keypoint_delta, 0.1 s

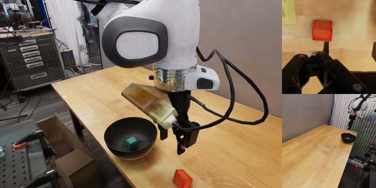R 59 333 357, 0 100 0, -55 0 84, 62. Camera 443, -3 46 89, 100 6 0

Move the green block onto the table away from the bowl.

R460491531505500497498501503
